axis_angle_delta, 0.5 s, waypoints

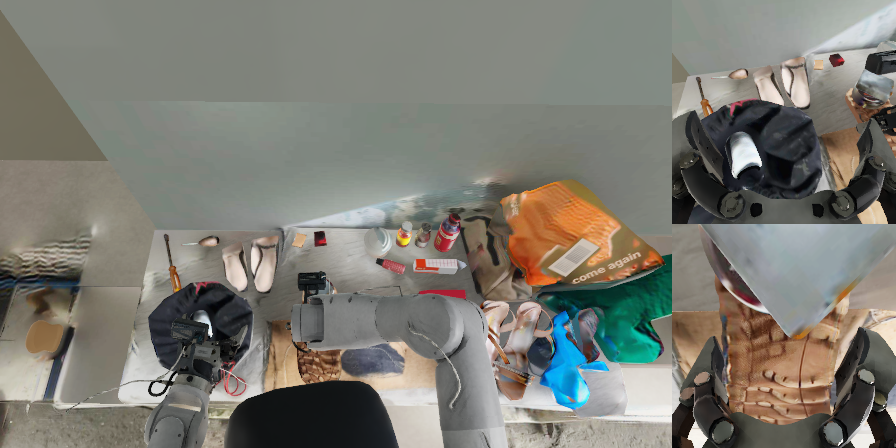R 409 31 34, 29 2 -96, 8 -100 1, 106. L 358 247 208, 96 -12 -25, -13 -99 1, 126. Camera 59 -23 1281, 45 2 -89, 4 -100 0

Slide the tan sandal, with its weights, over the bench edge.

right position: -12.1 -15.3 0.4; rotation: 0.28 -0.11 -0.95 1.0; gripper: 6.6
